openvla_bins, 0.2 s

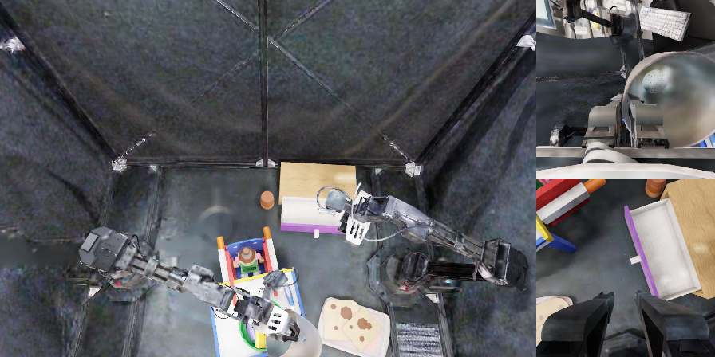R 217 137 1024, -34 29 90, 38 -83 41, 19. L 77 384 837, 78 53 34, -51 22 83, 5. Camera 1260, 0 -43 -90

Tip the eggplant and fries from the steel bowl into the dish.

128 128 128 128 128 128 74 89 128 123 114 109 135 0
